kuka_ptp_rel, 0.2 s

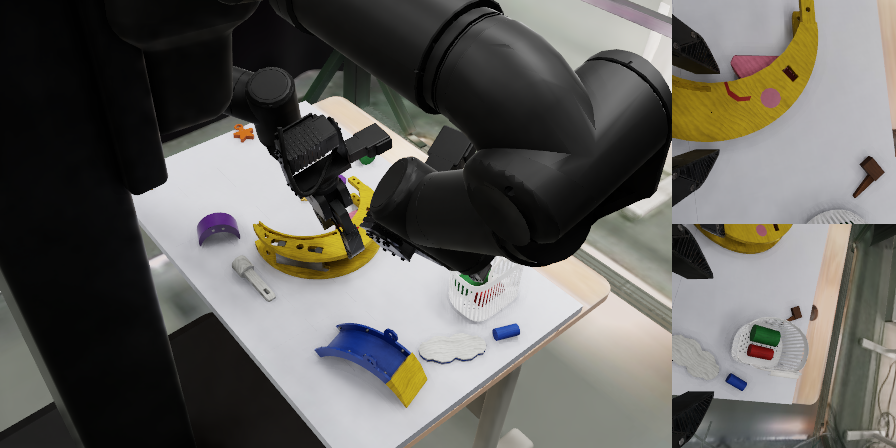R joints 4 -86 64 -135 -68 -2 -42, 243 -262 176, 55 15 -82, 26 -97 0, 107. L joints -8 15 -62 -96 78 33 75, 226 -39 53, 27 -2 -96, -11 -99 -2, 79. Camera -320 -720 898, 45 58 -68, 79 -61 0

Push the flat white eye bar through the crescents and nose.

R: GRIP(107.4)
L: PTP_REL {A1 0.50, A2 0.64, A3 0.47, A4 -3.89, A5 1.64, A6 0.77, A7 3.27}
L: GRIP(80.3)
